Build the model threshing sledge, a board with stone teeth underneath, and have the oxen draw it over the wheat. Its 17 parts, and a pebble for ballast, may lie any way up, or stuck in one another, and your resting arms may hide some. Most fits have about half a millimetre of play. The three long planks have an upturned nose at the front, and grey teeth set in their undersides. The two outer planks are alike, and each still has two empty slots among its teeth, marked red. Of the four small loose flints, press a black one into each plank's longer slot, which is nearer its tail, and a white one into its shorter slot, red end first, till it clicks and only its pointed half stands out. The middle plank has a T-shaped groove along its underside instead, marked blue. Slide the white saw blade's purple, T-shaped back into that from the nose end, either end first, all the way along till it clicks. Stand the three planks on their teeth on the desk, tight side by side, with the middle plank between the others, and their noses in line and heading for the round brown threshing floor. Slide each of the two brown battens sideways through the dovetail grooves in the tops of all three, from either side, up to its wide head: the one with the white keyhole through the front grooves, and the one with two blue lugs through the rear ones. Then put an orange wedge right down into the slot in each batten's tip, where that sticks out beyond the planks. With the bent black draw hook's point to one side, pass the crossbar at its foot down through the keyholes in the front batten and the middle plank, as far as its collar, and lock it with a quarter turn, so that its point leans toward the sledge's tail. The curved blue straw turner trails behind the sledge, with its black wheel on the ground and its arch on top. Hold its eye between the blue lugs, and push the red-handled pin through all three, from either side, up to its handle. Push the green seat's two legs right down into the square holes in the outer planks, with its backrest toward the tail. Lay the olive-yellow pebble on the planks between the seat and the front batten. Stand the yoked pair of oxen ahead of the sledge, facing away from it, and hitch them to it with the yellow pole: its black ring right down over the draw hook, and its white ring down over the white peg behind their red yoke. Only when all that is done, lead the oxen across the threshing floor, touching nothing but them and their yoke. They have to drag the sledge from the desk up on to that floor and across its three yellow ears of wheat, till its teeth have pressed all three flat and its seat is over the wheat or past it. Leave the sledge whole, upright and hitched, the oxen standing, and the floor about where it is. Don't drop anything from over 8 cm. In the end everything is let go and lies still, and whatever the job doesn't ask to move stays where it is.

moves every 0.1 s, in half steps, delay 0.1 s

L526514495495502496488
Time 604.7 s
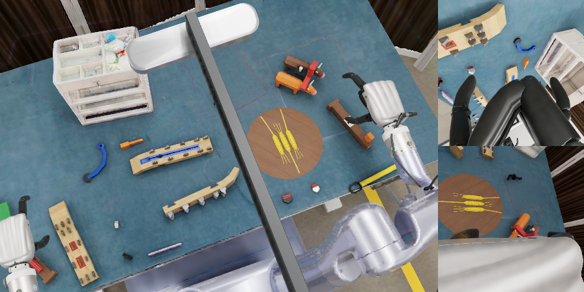C569 R581760382431566531485446582096e624697309 L394773309536572560464451580094e401703227

L552526489491504490488
L564532487491504486500
L564532487490504487489
L565532487490504487489
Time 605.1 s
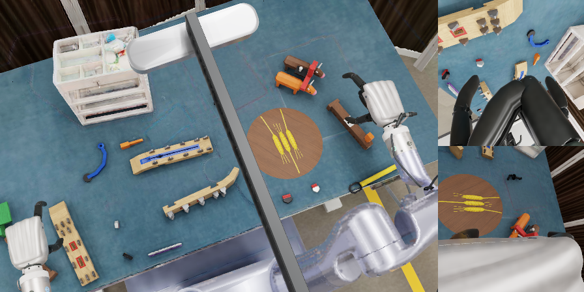C569 R581760382431566531485446582096e624697309 L405778307542573554464459584078e402705227

L563532489490502487500
L564532487490502487489
L565532487491504486488
L564532487490504487500
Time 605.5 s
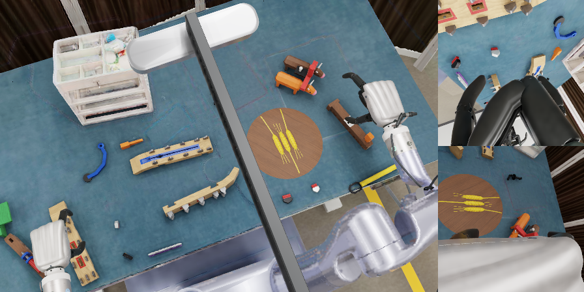C569 R581760382431566531485446582096e624697309 L418785304550573547463468587062e403708227

L562532486490504487489
L565534487491504486488
L563532489490504487500
L565532487490502487489
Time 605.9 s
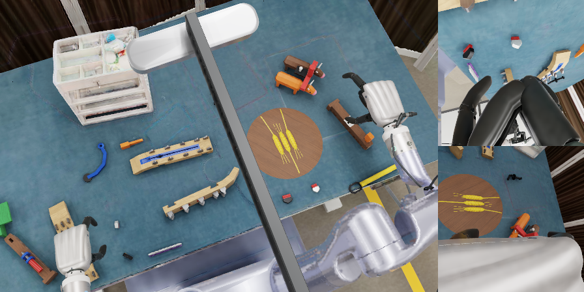C569 R581760382431566531485446582096e624697309 L431791302557572541464478590050e405713227

L565532487490502487489
L565532487490504487500
L564530487490504487493
L564530487490504487493
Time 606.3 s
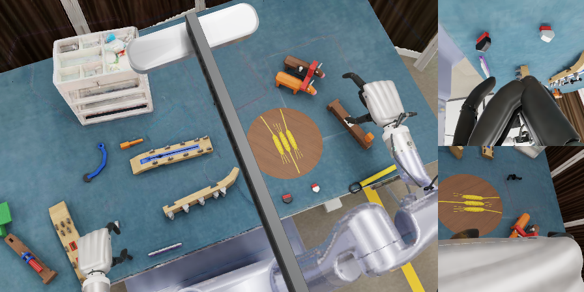C569 R581760382431566531485446582096e624697309 L443797299563570534465487593034e407719227

L560528490492502488500
L539518494495502491500
L533516494494502493500
L529516492496502494500
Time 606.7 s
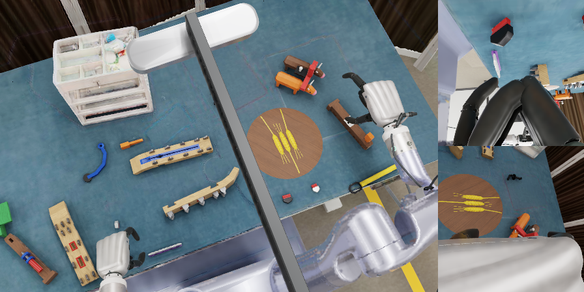C569 R581760382431566531485446582096e624697309 L452802298568567530466494594031e410723228

L533514494496502494500
L524512494495502496500
L521510496496500494500
L517508496
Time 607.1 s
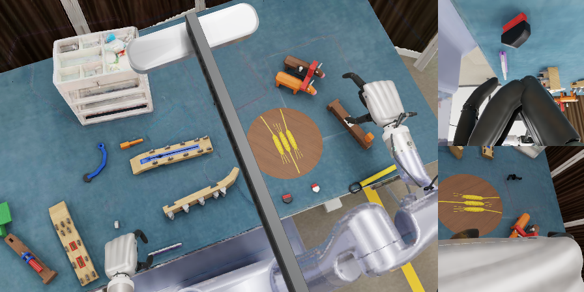C569 R581760382431566531485446582096e624697309 L457804297571566527467497594031e411725228

L516508498
L514508497497500497500
L514508497
L512506498499502497500
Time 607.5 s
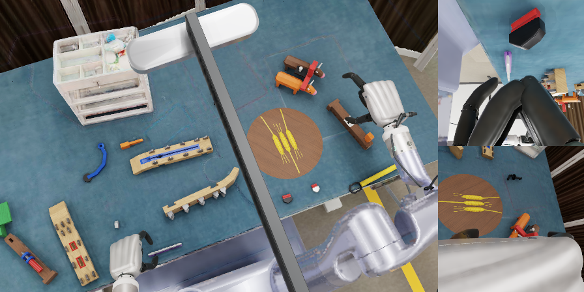C569 R581760382431566531485446582096e624697309 L460806296572564526466499594031e412727228

L509504499
hold
hold
hold
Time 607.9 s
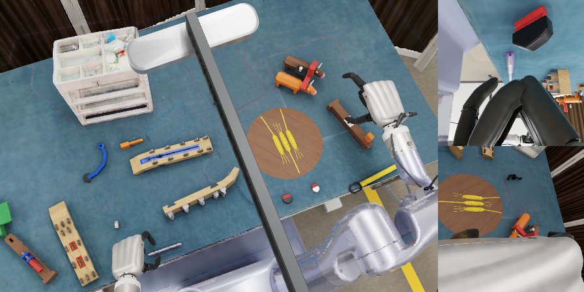C569 R581760382431566531485446582096e624697309 L461806296572564525467500594031e413728228

hold
L512508503
L519516506
L521516506
L513512505
L510510506
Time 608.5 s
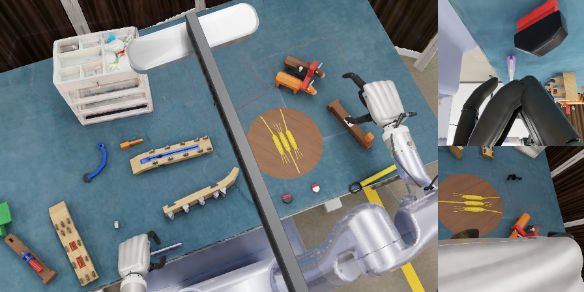C569 R581760382431566531485446582096e624697309 L465809297573564525468499595031e416731229

L509510504
L509510504
L506506502
hold
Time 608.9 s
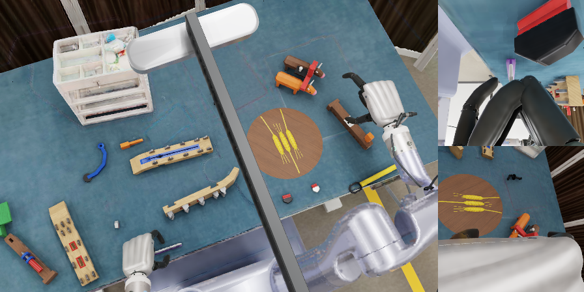C569 R581760382431566531485446582096e624697309 L467811298573564525468499595031e417733230

L499502502498498499480
L501506503497498501480
L506504502500500500485
L506502502501500498493
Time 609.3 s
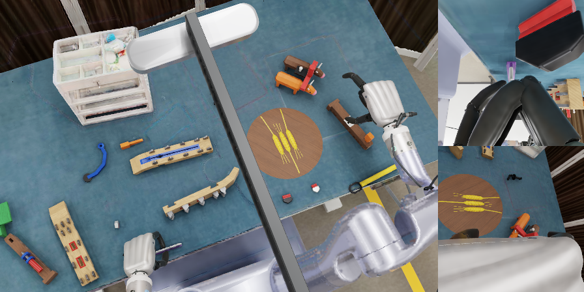C569 R581760382431566531485446582096e624697309 L467811298573564525467500595003e418733230

hold
hold
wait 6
R474514496494498500495 L498482499
R448528494489498500495 L498464499
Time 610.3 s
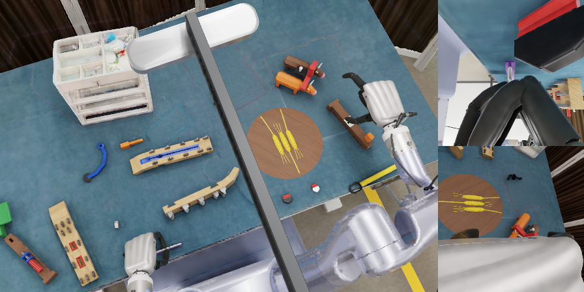C569 R578762382432567529484448584095e623698310 L468809298573564524468501595002e417733230

R434536493487496501500 L495454502
R459524494491498501500 L493472501
R458522496491498501500 L480478518500500506500
R448530496489498500500 L466474536497500512500
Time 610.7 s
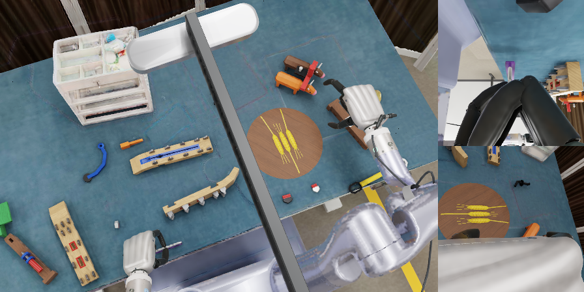C569 R570767381432569524482453587093e621700313 L466805299572565523468501595002e415730230

R432534492486496503500 L464466548500500511500
R459520494490498503500 L475478529
R458520496491498501492 L473484535500500506500
R448530496489498500492 L465486549499500508500
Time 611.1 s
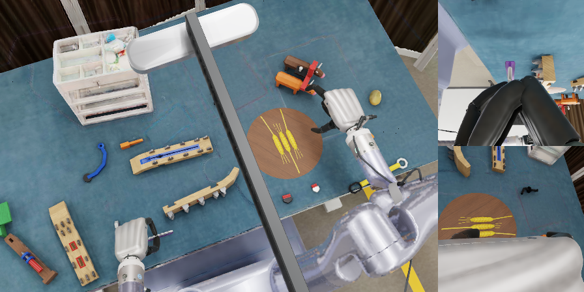C569 R560773380432571517481460589088e619704316 L461801306568570522468501595002e411727235

R430534491486496503500 L460478562501502509500
R459520494491498501500 L474486537500502506500
R457520494491498501500 L477488540502502505500
R446530496489498500500 L473490552
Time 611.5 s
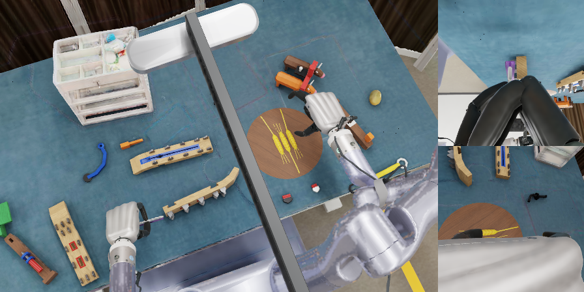C569 R550778379432572511479466592085e615708320 L456798315566572521469500595002e408724242

R430534491486494503500 L465484566504502506500
R459520494491496501500 L477488540504502506500
R459522494492498499492 L479490541505500504500
R446530496489498500492 L474492554
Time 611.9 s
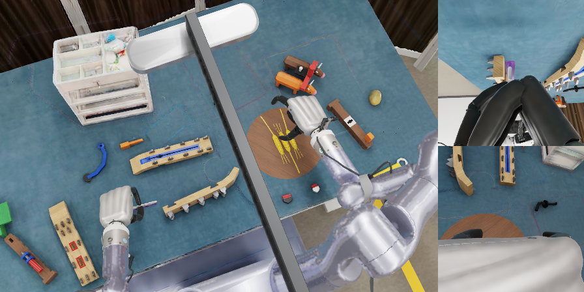C569 R540784377432573504477473594081e610712324 L451797325564573522470498595002e406721249

R430534491486496503500 L466486568505502504500
R460520497491498501500 L480490544505502504500
R459520494491498501500 L481494542
R448530494489498500500 L480496555
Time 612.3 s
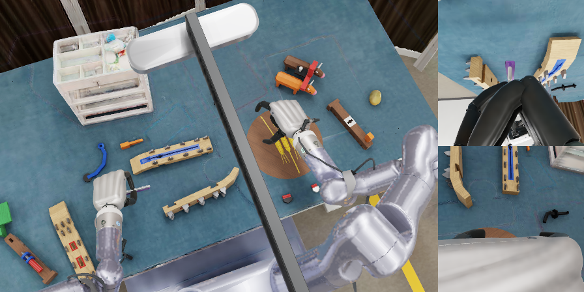C569 R530789376431573497475480595077e603716328 L446796335563574523470496595002e406718255

R431534490487496501500 L476492570501498503500
R458522496492498499500 L484494545
R458520496491498501495 L489498543502498501500
R448530494489498500495 L485504552501496498500
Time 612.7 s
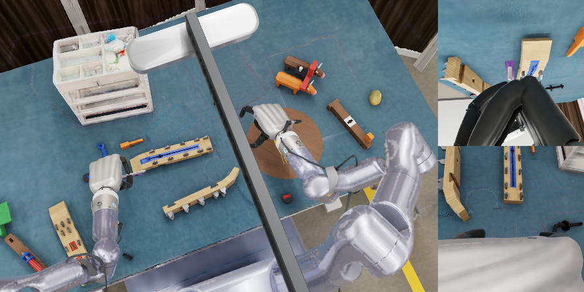C569 R518796375431572490473488596074e595720332 L442796347563574524468496595002e407717263

R432534488487496501500 L483502564503494499500
R457522494491498501500 L493500540
R458522496491498501500 L500510517
R450528495490498498500 L500522506
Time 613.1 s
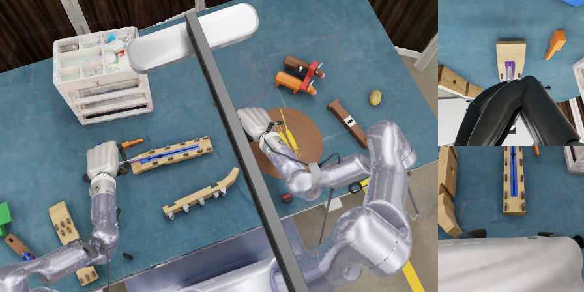C569 R510801374432571485472494596073e588723334 L440797354563573526466496594002e409718266

R442528488489496500500 L499524504
R460520493493498501500 L500516500
R472518495 L500506500
R474520494497498501500
